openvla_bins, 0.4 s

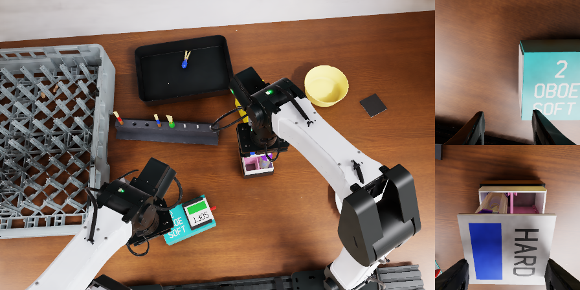R 95 8 841, 0 33 94, 99 -14 6, 55. L -146 187 812, 0 37 93, 92 -36 14, 36. Camera 915, -1 -36 -93

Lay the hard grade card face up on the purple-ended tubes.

128 129 128 127 128 128 136 128 128 128 128 128 128 94
